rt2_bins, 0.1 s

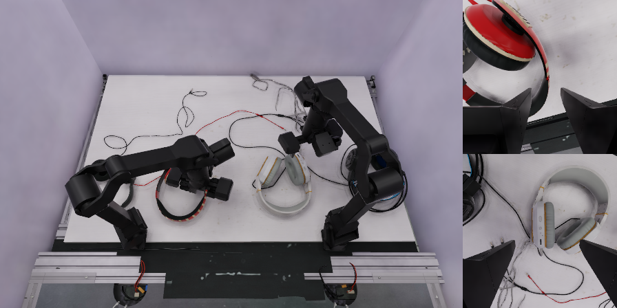R 239 -216 157, -10 2 -99, -37 93 6, 86. L 123 101 89, -3 -2 -100, -29 -96 3, 38. Camera -244 22 959, 50 -1 -86, 0 -100 1

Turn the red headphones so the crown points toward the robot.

0 128 128 128 128 128 128 0 128 128 141 128 128 128 45
